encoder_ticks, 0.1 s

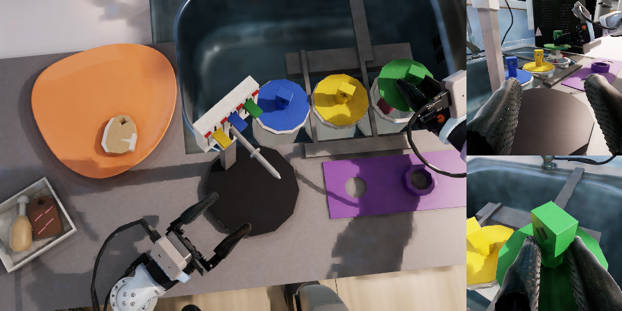R joints -42 -78 67 27 94 -13 22, 383 -309 82, 91 23 -34, 23 -97 -5, 20. L joints -8 34 -21 -4 -37 -12 -42, 264 27 98, 43 -90 11, -90 -43 1, 53. Camera 163 45 803, 25 -7 -97, -28 -96 0
1566,1160,2810,2357,3122,1902,2295,20,1959,2438,1804,2002,1631,1911,1574,53

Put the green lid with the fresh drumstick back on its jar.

1588,1228,2821,2448,3107,1858,2318,8,1959,2438,1804,2002,1631,1911,1574,54
